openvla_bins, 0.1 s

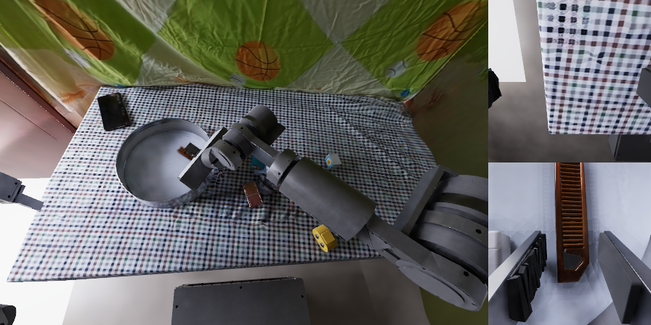R -145 -8 615, -38 2 92, 58 -78 25, 34. L -526 98 443, -8 48 87, 99 -2 11, 96. Camera 580, 7 -46 -88

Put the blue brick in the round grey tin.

128 126 124 128 128 128 89 128 128 128 128 128 128 255
